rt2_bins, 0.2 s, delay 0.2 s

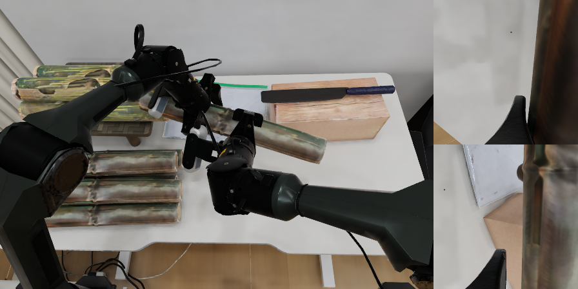R 314 -10 300, 72 -11 -69, 65 -23 72, 91. L 397 62 251, 11 -33 -94, 92 -33 22, 67. Camera 0 1 855, 47 7 -88, 3 -100 -6

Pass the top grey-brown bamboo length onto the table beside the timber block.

0 144 125 111 129 128 124 41 128 128 128 128 128 128 140
